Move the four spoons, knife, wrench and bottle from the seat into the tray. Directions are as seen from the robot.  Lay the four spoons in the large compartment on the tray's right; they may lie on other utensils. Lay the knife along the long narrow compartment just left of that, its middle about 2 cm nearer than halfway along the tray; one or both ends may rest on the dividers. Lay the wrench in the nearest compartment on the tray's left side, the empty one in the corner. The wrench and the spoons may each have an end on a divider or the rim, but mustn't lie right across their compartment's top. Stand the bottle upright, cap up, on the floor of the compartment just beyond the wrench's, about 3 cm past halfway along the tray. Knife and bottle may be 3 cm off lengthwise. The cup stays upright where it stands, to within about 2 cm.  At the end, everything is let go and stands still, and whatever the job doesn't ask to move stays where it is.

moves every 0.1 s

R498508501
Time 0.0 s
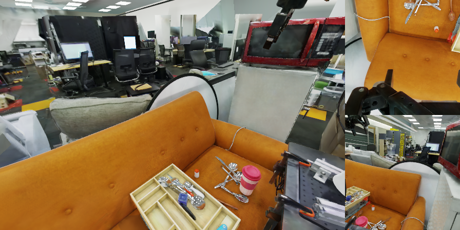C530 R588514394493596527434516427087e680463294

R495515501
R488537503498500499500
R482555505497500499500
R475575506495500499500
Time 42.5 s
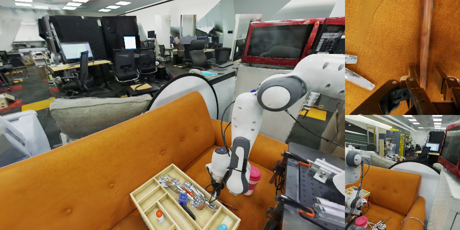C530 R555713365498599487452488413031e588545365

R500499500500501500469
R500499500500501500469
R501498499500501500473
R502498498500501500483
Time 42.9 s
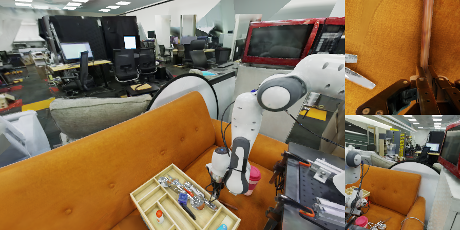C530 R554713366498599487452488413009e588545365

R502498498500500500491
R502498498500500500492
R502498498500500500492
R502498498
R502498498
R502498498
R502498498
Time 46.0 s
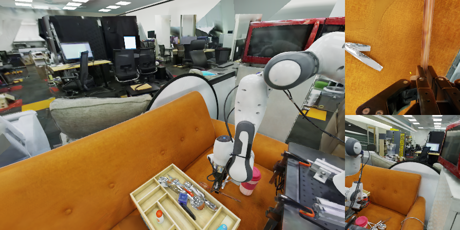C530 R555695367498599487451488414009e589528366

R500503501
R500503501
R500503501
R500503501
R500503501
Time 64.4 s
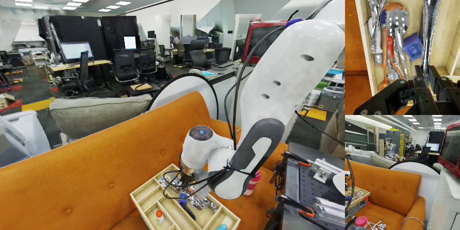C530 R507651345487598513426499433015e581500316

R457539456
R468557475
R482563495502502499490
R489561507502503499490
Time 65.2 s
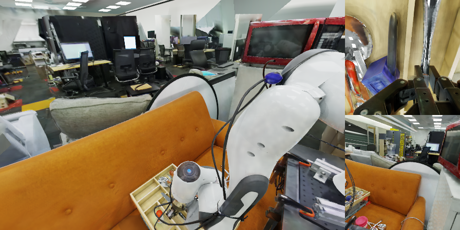C530 R498676333488598515428502431015e574525308

R491516502499503501490
R493512501499503501490
R494508500498503501490
R495506500498503501490
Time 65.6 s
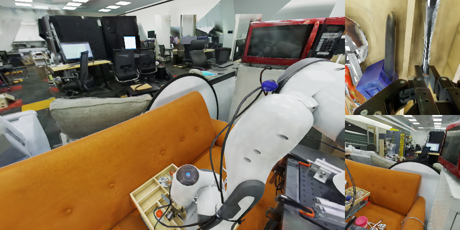C530 R497680334487598516428502431015e573529309

R495503500498504501490
R495502500498504501490
R496502500498503501514
R497502500498503501509
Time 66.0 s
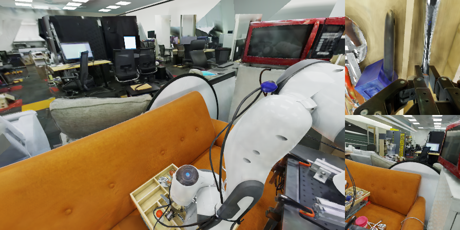C530 R496681334487598516428502431019e573530309

R497502499498503501509
R498502499499503501500
R499502501
hold
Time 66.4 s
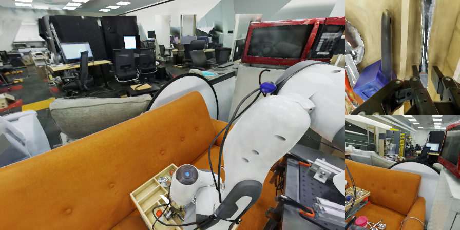C530 R495681334487598515426500433023e573530309

hold
hold
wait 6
R501492499
R501485499
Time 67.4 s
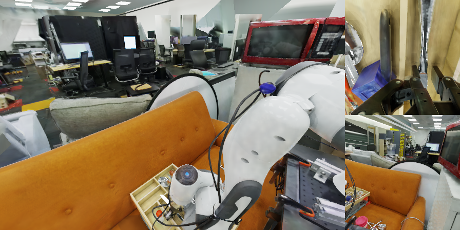C530 R495681334486598515426500433023e573531309

R502465500499498499500
R504447502498496499500
R521433514496490499500
R540426526494484498500
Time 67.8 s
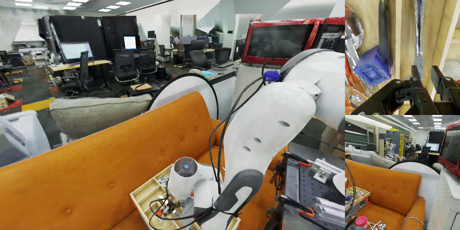C530 R493671336484598513428498431023e574522313

R564439540492477497500
R580453550490472496500
R590471554489468496500
R591484554488465496500
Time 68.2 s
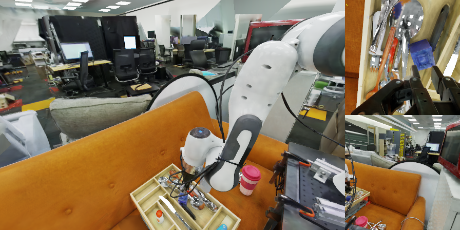C530 R511661352486599500445492417023e582506337

R589496551487463496500
R584504548487462496500
R581511545487461495500
R578517543488461494500
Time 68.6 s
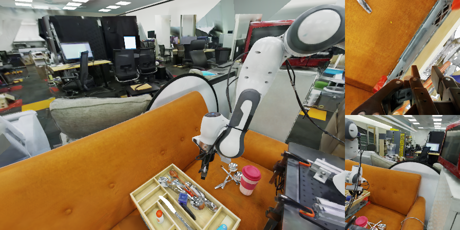C530 R533663368492599486471484406023e595504363

R574524541488462493495
R571531540489463492495
R567537541490465492500
R564541543491467492500
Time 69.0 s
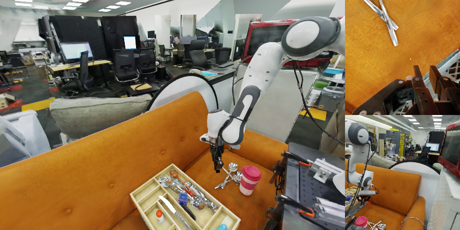C530 R559671384508596474506473404018e608510380

R565547544493470492500
R566552545494473492500
R562556539496479493500
R556558532497484495500
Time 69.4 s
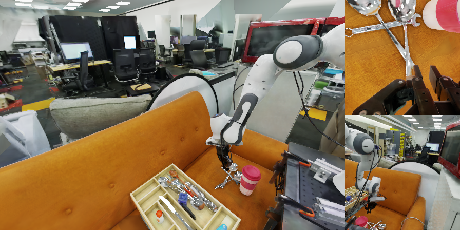C530 R575683395520594472523467408018e612520386

R541549520498489497500
R528540511499492498500
R515524506500494499500
R507512505501494499500
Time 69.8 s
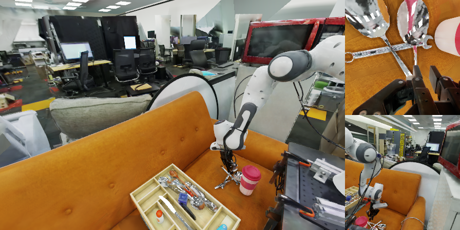C530 R586697398523593470527465410018e614531389

R503505506501495500500
R503501506501495500500
R503500505501495499500
R504501503501495499500
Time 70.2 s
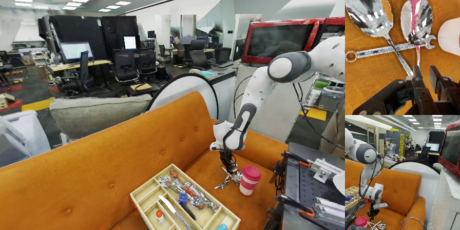C530 R585697399523593471528465410018e614532389

R505501502501496499500
R505501502500497499500
R504500501
R502500500
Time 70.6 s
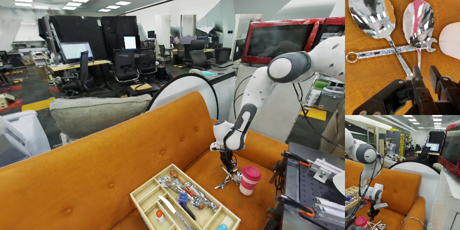C530 R586697400525593472531465411018e614532389

hold
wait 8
R502506498
R504512496
R507524493
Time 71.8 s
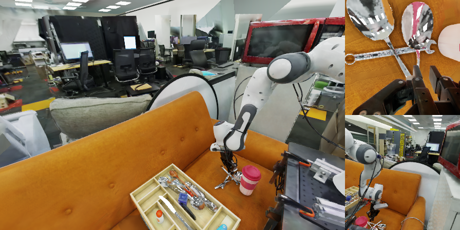C530 R587698399525593472531465412018e614533389

R509535490
R507536491
R504534493
R500526497502500502500
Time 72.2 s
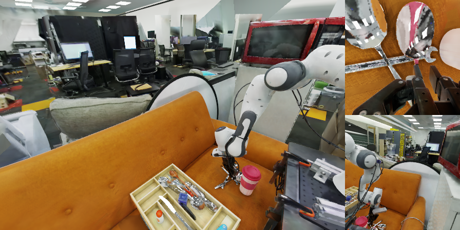C530 R591706395527592471530463412018e614540388

R498518500502500502500
R497512502503500502500
R497509502502500502500
R497506502502500502500
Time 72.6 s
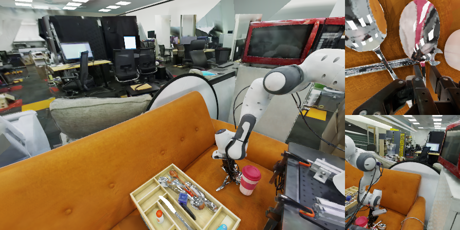C530 R591710395527592471531463412018e613544388

R496505502502501502500
R497504502502501502500
R497503502502501502500
R497503501
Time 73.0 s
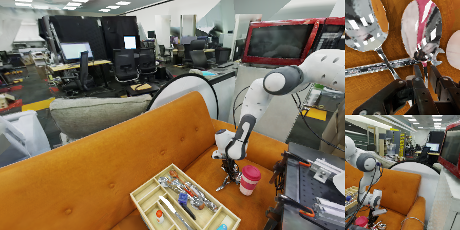C530 R591711395526592471531464412018e613544388

R498502501
R499502500
hold
hold
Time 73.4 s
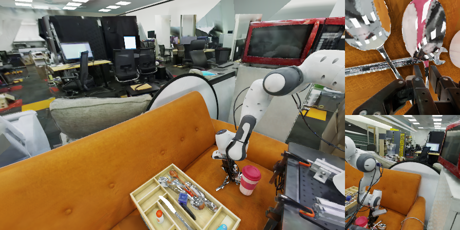C530 R590711395525593472531465412018e613545388

hold
hold
hold
hold
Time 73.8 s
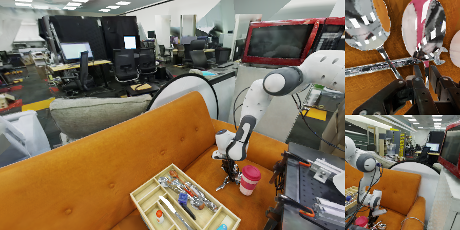C530 R590711395525593472530465411018e613545388

hold
hold
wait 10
R500498500500499500482
R500498500500499500482
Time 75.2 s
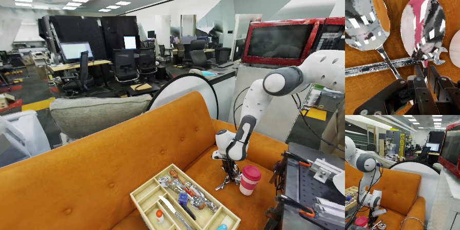C530 R590711395525593472531465411014e613545388

R500498500500500500485
R500498500500500500488
R500498500500500500488
R500498500500500500488
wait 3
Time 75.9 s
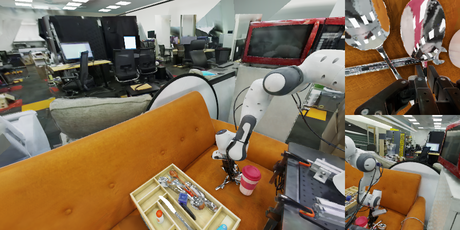C530 R590711395525593473531465411013e613544388

hold
R499498501
R499497501
R497490503
R495484504
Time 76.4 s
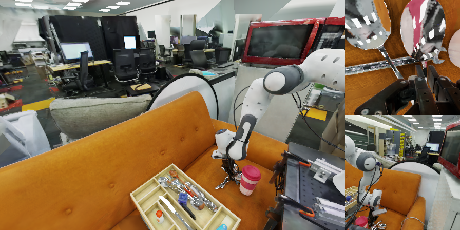C530 R590710396525593473531466411013e613543388

R493476506
R492470507
R492469505
R493470503
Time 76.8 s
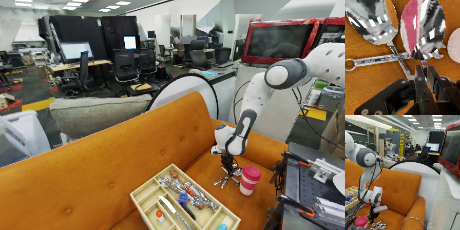C530 R588703400525594475532468411013e613537388

R495475500497501499490
R496480498497501499490
R497486496497502499490
R498490495497502499490
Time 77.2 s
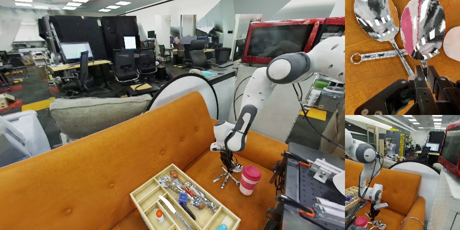C530 R587698401525594476532468411013e613532388

R499493495497502499490
R499496495496502499490
R499497495496502499490
R498497496497502500490
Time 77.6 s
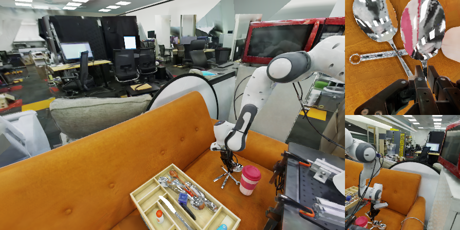C530 R587697401526593475532468411013e613532388

R497497496497502500490
R497498497497502500490
R498498499
hold
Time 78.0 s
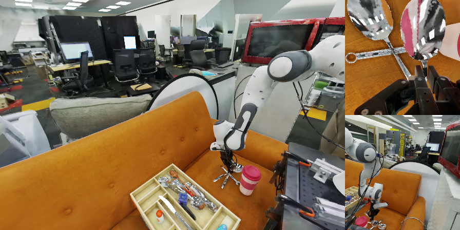C530 R587696399525593473530466411013e614531388

R499501502
R499502502
R499502501
R499503500
R499503500
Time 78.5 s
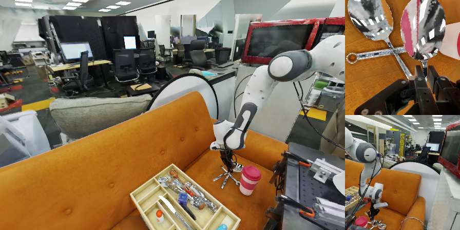C530 R586696400525593472530465411013e614531389

R500503500
R500503500
R500503500
R500503500
